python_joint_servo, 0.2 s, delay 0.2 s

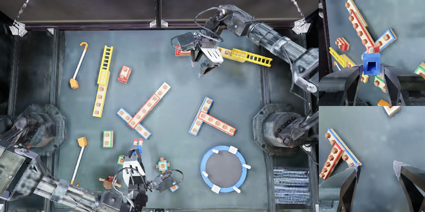R joints -52 19 4 34 84 -73, 215 -137 109, -53 27 -80, 84 29 -46, 49. L joints -29 24 -3 36 93 -41, -72 79 132, 69 1 -73, -72 -9 -69, 25. Camera 0 -7 853, 11 1 -99, 0 -100 -1
right.servo_j([-0.900, 0.325, 0.077, 0.593, 1.466, -1.272])
right.gripper.move(0.049)
left.servo_j([-0.500, 0.414, -0.052, 0.628, 1.629, -0.714])
left.gripper.move(0.025)

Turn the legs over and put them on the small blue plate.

right.servo_j([-0.836, 0.402, 0.003, 0.737, 1.537, -1.380])
right.gripper.move(0.050)
left.servo_j([-0.521, 0.437, -0.010, 0.800, 1.693, -0.770])
left.gripper.move(0.000)
